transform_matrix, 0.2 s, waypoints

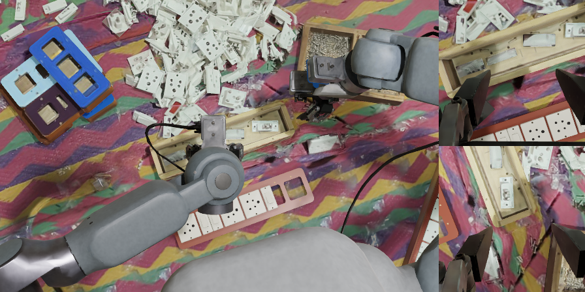R 383 -226 143, 9 33 -94, 97 -26 0, 61. L 341 -34 141, 33 -9 -94, -25 -97 0, 65. Camera 100 25 1450, 18 -5 -98, -27 -96 0
right matrix: 0.241 0.967 0.088 0.383 0.909 -0.256 0.329 -0.226 0.341 0.001 -0.940 0.143; gripper: 0.061
left matrix: 0.912 -0.246 0.329 0.341 -0.230 -0.969 -0.086 -0.034 0.340 0.002 -0.940 0.141; gripper: 0.065

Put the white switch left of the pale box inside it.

done
